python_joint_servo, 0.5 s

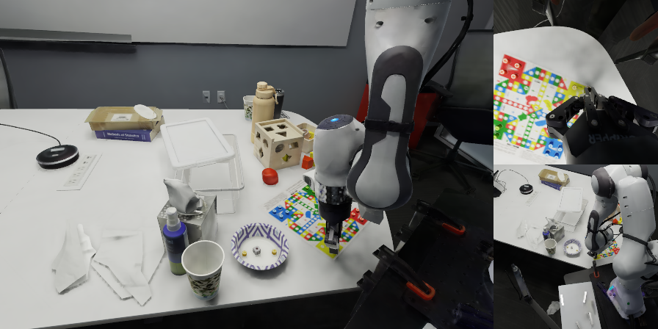R joints 7 42 -4 -147 -17 177 -3, 322 21 34, -20 -7 -98, -38 93 1, 11. Camera 167 515 590, 58 -59 -56, -70 -72 4
arm.servo_j([0.113, 0.734, -0.069, -2.560, -0.299, 3.088, -0.051])
arm.gripper.move(0.011)

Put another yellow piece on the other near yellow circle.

arm.servo_j([0.127, 0.788, -0.085, -2.509, -0.313, 3.108, -0.051])
arm.gripper.move(0.000)
